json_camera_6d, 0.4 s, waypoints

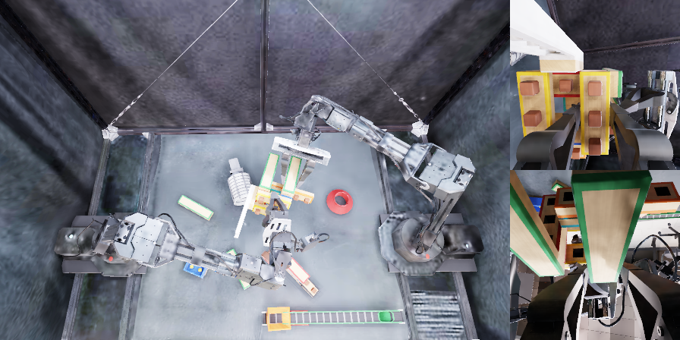R 98 33 853, -25 89 37, 96 28 -4, 31. L 50 80 862, 3 -79 62, 14 -61 -78, 31. Camera 1056, -2 -40 -92
{"right": {"position": [0.098, 0.033, 0.853], "rotation": [0.144, -0.348, 0.927, 0.958, 0.284, -0.042], "gripper": 0.031}, "left": {"position": [0.050, 0.080, 0.862], "rotation": [-0.989, -0.109, -0.095, 0.142, -0.607, -0.782], "gripper": 0.031}}

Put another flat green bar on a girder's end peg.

{"right": {"position": [0.097, 0.036, 0.856], "rotation": [0.141, -0.349, 0.927, 0.959, 0.281, -0.040], "gripper": 0.000}, "left": {"position": [0.049, 0.080, 0.862], "rotation": [-0.989, -0.109, -0.096, 0.143, -0.609, -0.781], "gripper": 0.000}}
